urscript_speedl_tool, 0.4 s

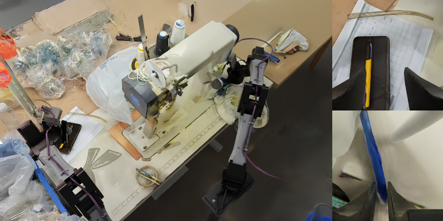R 307 1226 990, -69 64 34, 41 -4 91, 13. L -421 1129 652, 23 43 87, 97 -1 -25, 44. Camera 1255, 0 84 55, 100 0 0

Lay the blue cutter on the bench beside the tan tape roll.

speedl(in_tool([0.038, 0.021, -0.058, -0.14, 0.01, 0.04]), a=5) # right
rq_move(255) # right
speedl(in_tool([0.000, 0.000, 0.000, 0.00, 0.00, 0.00]), a=5) # left
rq_move(126) # left
